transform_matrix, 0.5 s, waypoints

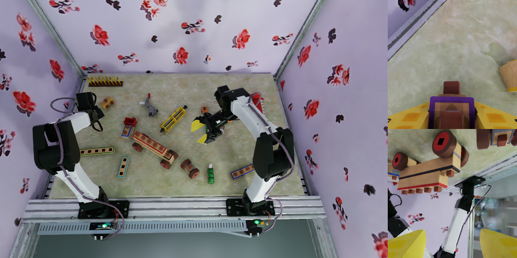R 251 -79 187, -30 76 -57, -91 -41 -8, 48. L 441 437 47, 54 40 -74, 59 -81 -1, 31. Camera -121 -44 912, 48 -3 -88, -2 -100 2
right matrix: 0.296 -0.907 -0.301 0.251 -0.499 -0.415 0.761 -0.079 -0.815 -0.075 -0.575 0.187; gripper: 0.048
left matrix: 0.604 0.588 0.539 0.441 0.434 -0.809 0.396 0.437 0.669 -0.005 -0.743 0.047; gripper: 0.031

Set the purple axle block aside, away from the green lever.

right matrix: 0.297 -0.906 -0.301 0.251 -0.498 -0.416 0.761 -0.079 -0.815 -0.076 -0.575 0.187
left matrix: 0.657 0.409 0.633 0.422 0.296 -0.912 0.283 0.459 0.694 0.001 -0.720 0.048; gripper: 0.000
